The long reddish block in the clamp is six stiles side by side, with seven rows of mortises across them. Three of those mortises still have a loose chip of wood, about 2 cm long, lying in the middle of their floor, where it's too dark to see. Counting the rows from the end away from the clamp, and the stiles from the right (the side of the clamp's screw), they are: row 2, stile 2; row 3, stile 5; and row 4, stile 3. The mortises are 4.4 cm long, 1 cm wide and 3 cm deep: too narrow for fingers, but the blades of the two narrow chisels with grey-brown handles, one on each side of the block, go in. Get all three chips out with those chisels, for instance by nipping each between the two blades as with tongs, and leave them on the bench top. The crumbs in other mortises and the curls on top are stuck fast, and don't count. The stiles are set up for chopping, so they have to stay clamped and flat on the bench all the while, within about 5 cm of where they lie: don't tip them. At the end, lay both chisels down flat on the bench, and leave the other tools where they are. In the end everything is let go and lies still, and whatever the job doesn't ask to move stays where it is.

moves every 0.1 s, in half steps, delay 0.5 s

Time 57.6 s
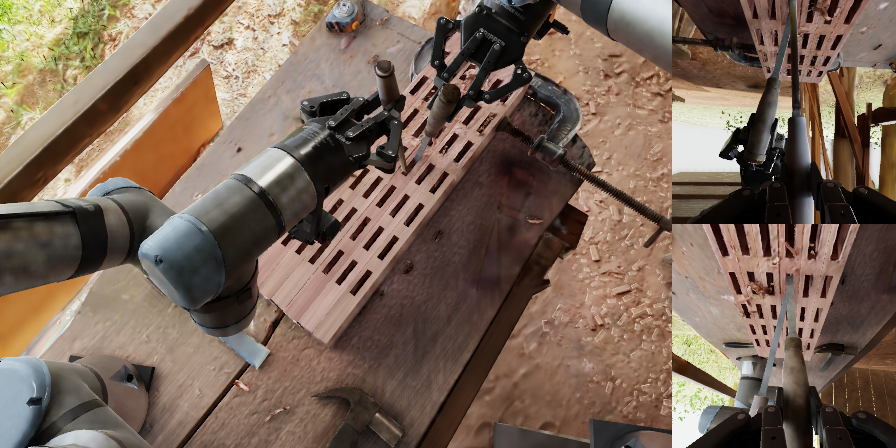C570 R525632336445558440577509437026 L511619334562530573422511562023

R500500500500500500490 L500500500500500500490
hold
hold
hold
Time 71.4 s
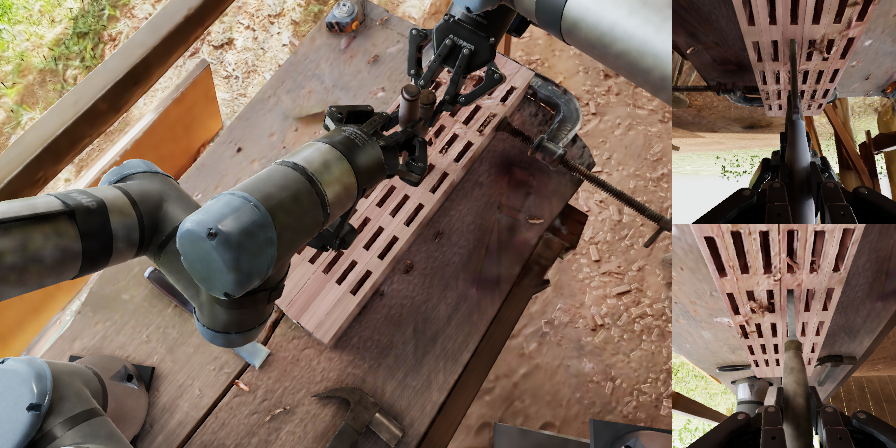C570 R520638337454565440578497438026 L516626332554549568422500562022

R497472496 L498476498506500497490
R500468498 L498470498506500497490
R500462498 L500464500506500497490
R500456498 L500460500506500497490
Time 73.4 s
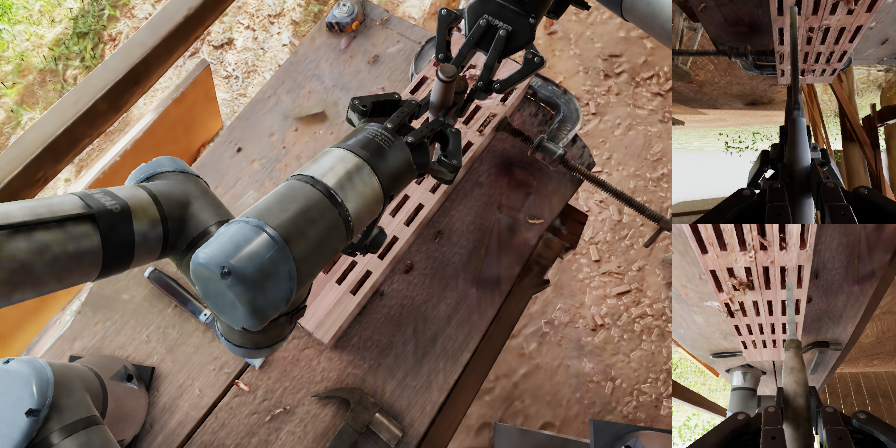C570 R529625332454565439578497438026 L525613327558538572422500562022

R545506478 L541508480
R543512480 L541514480505500495490
R537522481 L536522483
R532530484 L530530486505500495490
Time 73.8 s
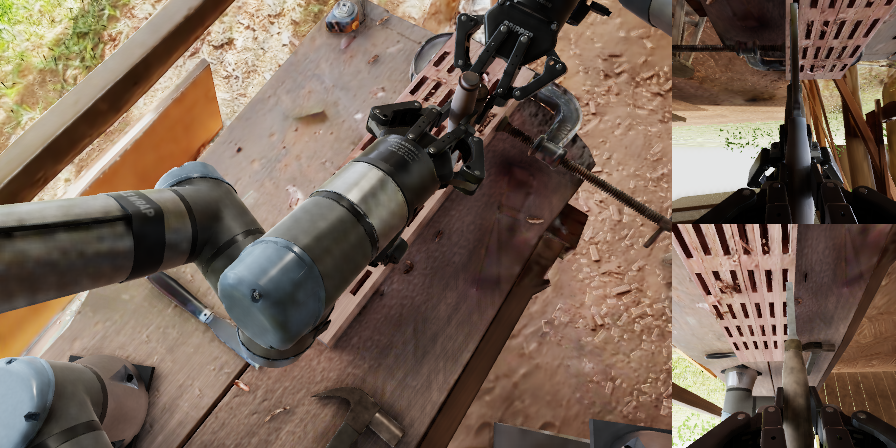C570 R534625329454565439578497438026 L531613325558535573422500562022

R522536488 L523536490
R517540491 L515540491
R511544494 L509544494504500497490
R508546497 L506546497506500497490
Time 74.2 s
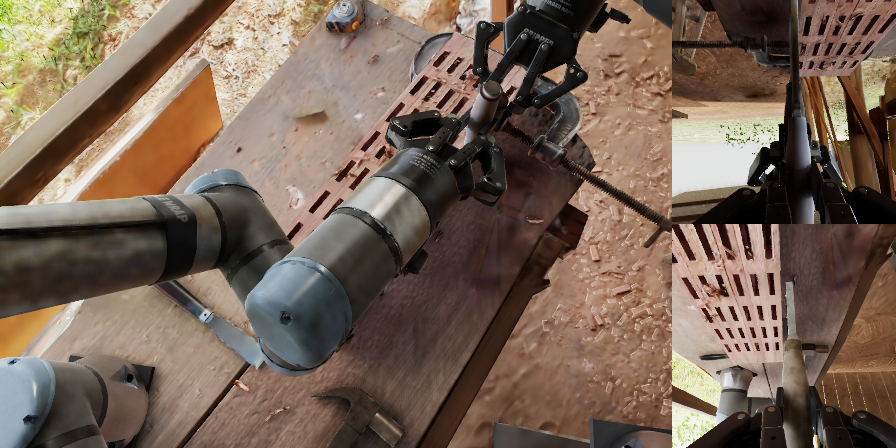C570 R538626327454565439578497438026 L535614323559533574422500562023

R504548499 L502550498
R504550499 L502550498506500497490
R502550500 L500550498
R502550500 L500550498504500497490
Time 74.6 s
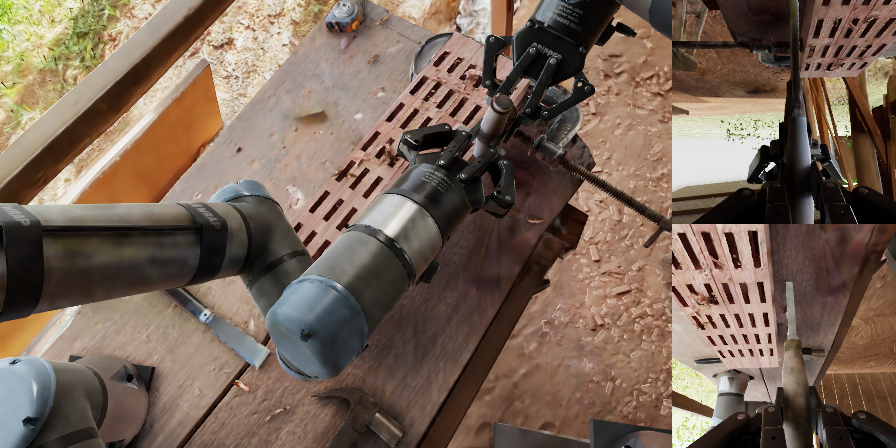C570 R541631326454565439578497438026 L538619321560530574422501562023

R502550500 L500550498504500497490
R502550500 L500550498504500497490
R502550498 L500550498506500497490
R502550498 L500550498
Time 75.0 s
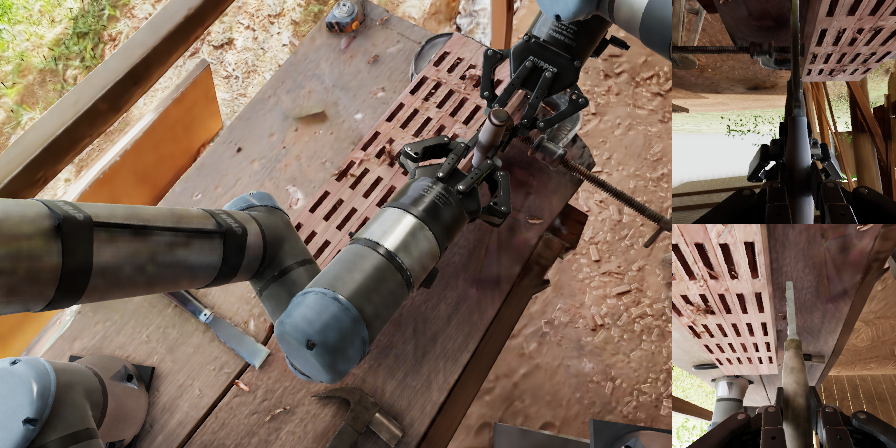C570 R542636325454565439578497438026 L539625321560528575422501562023

R507538503 L497538494
R510526508 L492526489
R510498508 L492490489
R507474507 L494458491
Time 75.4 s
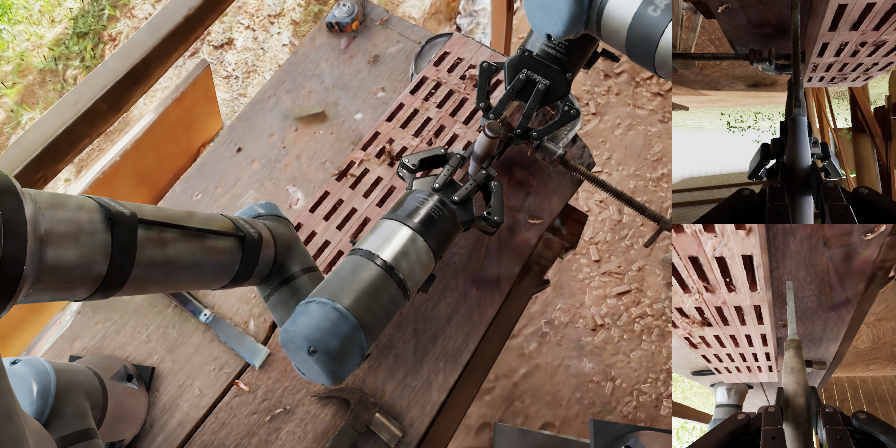C570 R542642326454565439578497438026 L538630321561525575422501562023

R508464501504500497490 L497444494
R507464495509500494490 L499438496
R508466490514500489490 L500440498
R510470488518500487490 L500444498
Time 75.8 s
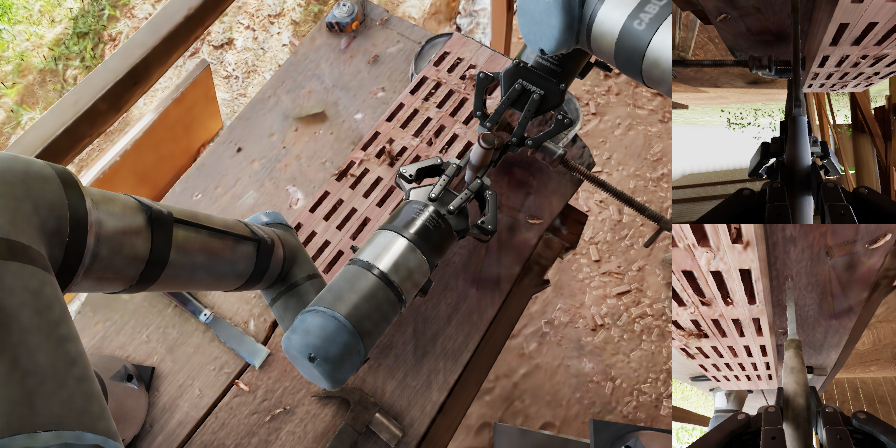C570 R542646326454565439578497438026 L538634321561524576422501562023

R508478488516500489490 L500454500
R508480488518500489490 L492460503495500505490
R508480488518500487490 L487464508490500510490
R508478486520500486490 L480466514483500515490
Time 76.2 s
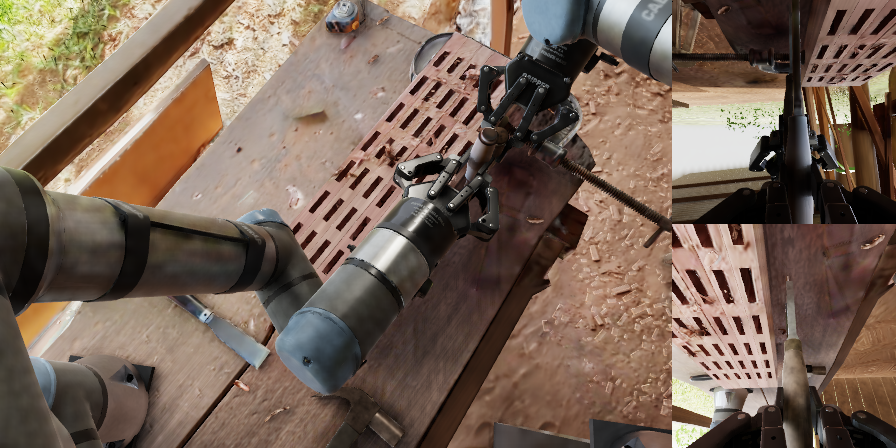C570 R543642326455567441578497438026 L537628320561524576422501562023

R510478486519500484490 L477466517479500518490
R508480488518500487490 L478472514481500516490
R508480488518500487490 L476472515481500518490
R508480488518500487490 L474470515481500518490
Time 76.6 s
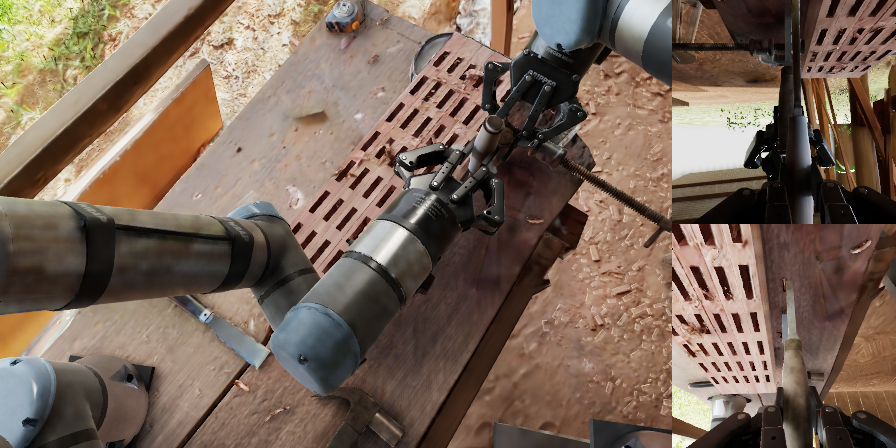C570 R544640325459573446578497437026 L537623320561525576422500563023

R510480486520500486490 L473468517479500518490
R510478486522500486490 L471466518477500518490
R508482488518500489490 L476472515481500516490
R508482488518500489490 L476470515481502516490
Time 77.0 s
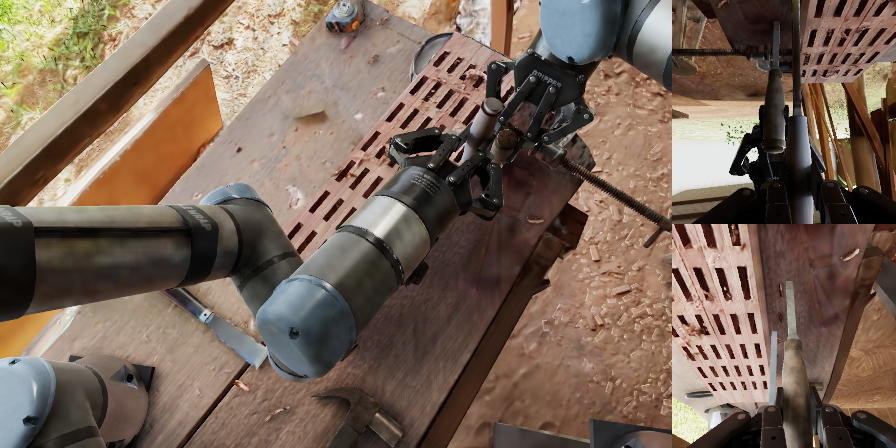C570 R545637323463579451578497437026 L535619322559535573422500563023

R508480488518500487490 L474470515479502518490
R510480486520500486490 L472468515479502518490
R510478486519500484490 L470466516477500520490
R508482488518500487490 L474470513481500516490
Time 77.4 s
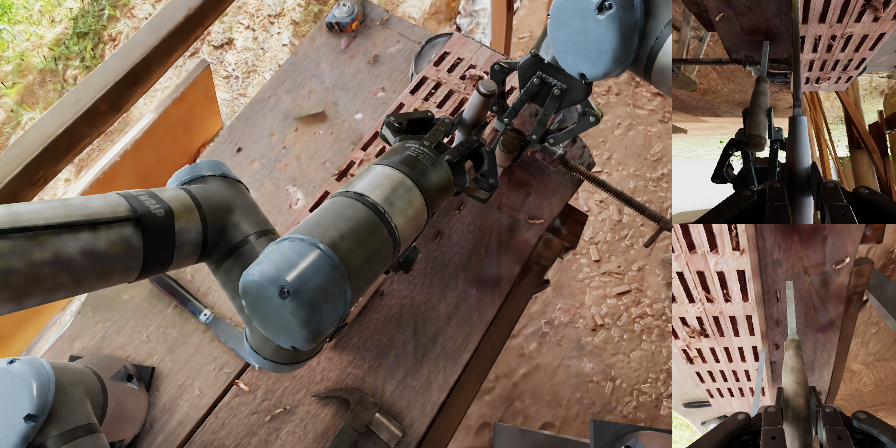C570 R546635322468585458578498437026 L532616324556545570422500563023

R508482488518500487490 L474470513481500518490
R510480488518500487490 L474468513479500518490
R510480486520500486490 L472466515479500518490
R510478486520500486490 L470464516477500518490
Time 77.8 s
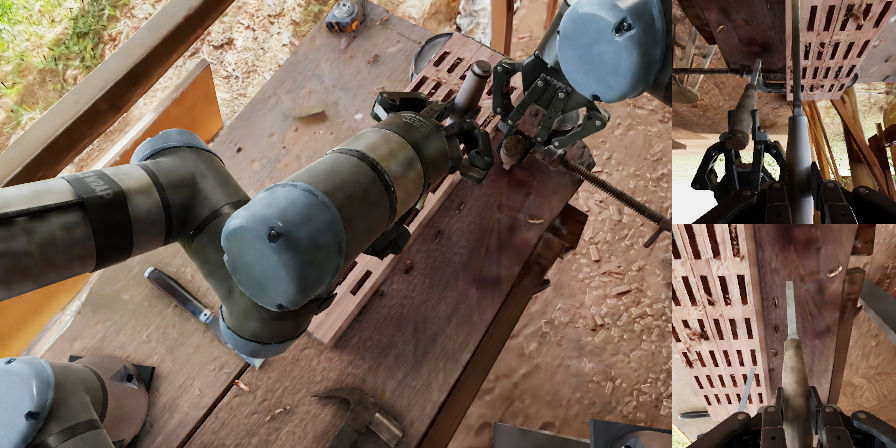C570 R547633321473590465578498437026 L529613326553554565422500563023

R508482488518500489490 L474470513481500516490
R508482488516500489490 L474470511481502516490
R508482490516498489490 L476472511483502515490
R508482490516498489490 L476472511483502515490
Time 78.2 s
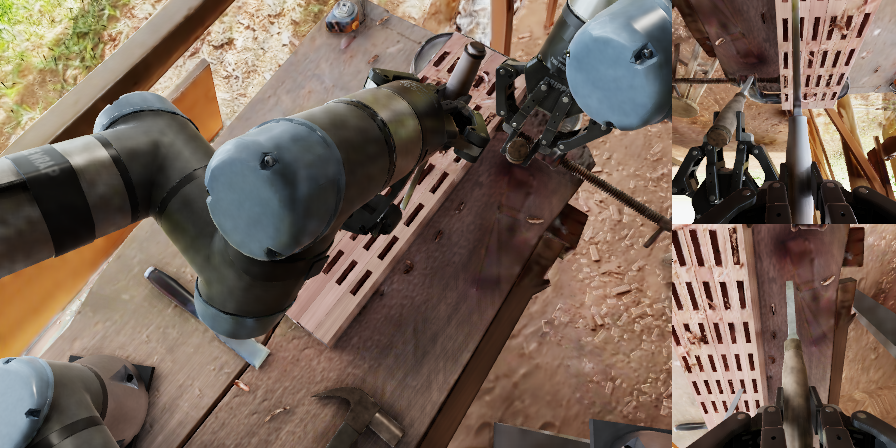C570 R548631319478593471578498437026 L526609328549563560422499563023

R508484490516500489490 L477472510483500515490
R508484490514500489490 L477474510484500515490
R506486491514500489490 L479476508484500513490
R507488493511500492490 L483480505488500510490
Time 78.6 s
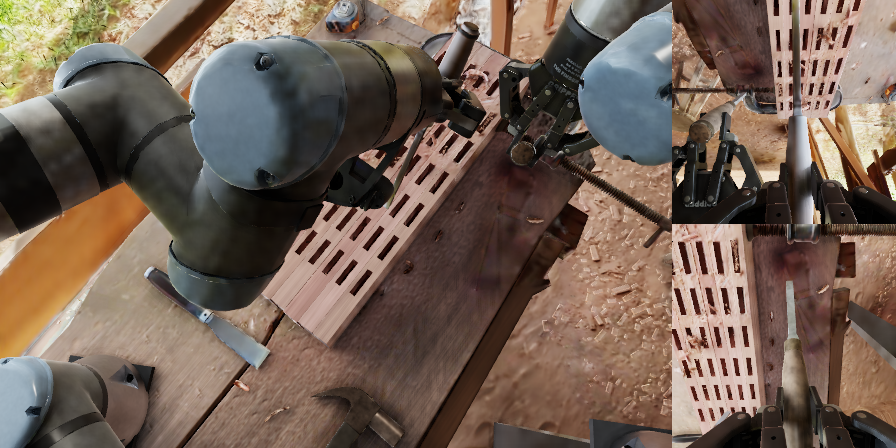C570 R548628318483596478578499437026 L523606330544571555423500563023

R505488493511500492490 L483482505488500510490
R505490493509500494490 L485482505489500508490
R505490493509500494490 L485484505489500508490
R505492493507500495490 L487484504491500508490
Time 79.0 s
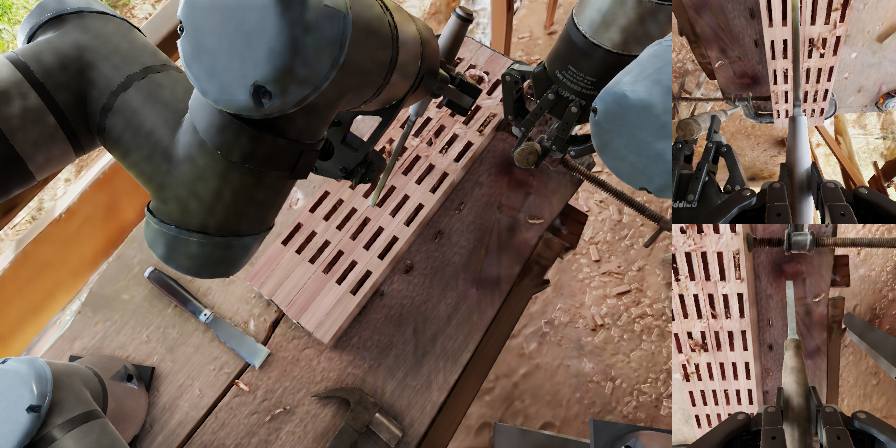C570 R549627317488598484578499437026 L521603332540577549423499564023

R505492495507500495490 L486486503491500508490
R505492495507500495490 L488488502493502507490
R505494495507500495490 L490490502493502507490
R505494495505500495490 L490490502493502507490
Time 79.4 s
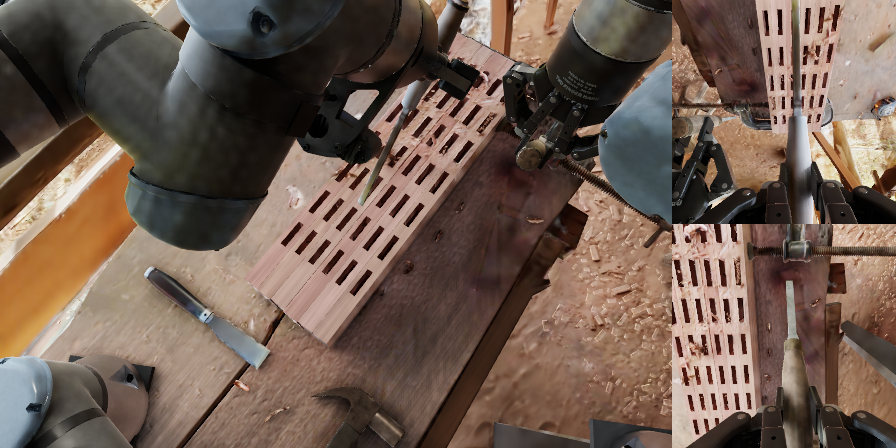C570 R550625316491599488578500437026 L519601333537581546423499564023

R503496495506500497490 L490492502493500505490
R503496495 L492492501495500505490
R503496495504500497490 L492494499495500505490
R504496497 L492494499495500505490
